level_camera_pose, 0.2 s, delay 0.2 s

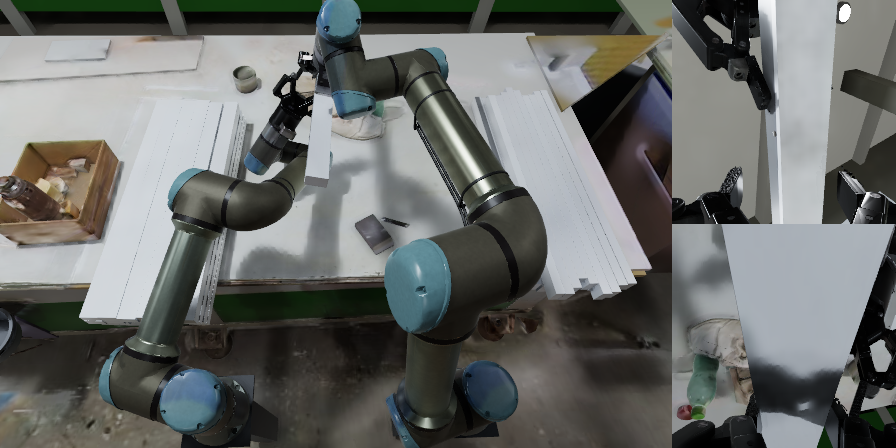R -16 628 814, -10 81 58, -98 -17 7, 46. L -45 672 868, 58 -71 40, 79 61 -5, 70. Camera 1059, 2 86 52, 100 -2 0
R496657454490581558402483507046 L489668467558429540579561495070

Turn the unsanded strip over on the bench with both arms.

R507667441491581558401485505006 L480661462582479553523597503070
